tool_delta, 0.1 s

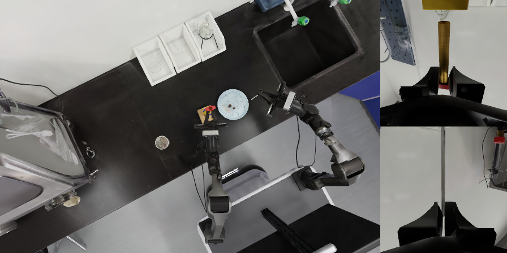R 311 897 233, -91 -1 41, -41 -1 -91, 2. L 100 1023 170, -4 -15 99, -100 0 -5, 14. Camera 1237, 0 100 9, 100 0 0

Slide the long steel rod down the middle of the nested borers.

R500500500500500500498 L507501498500500500486
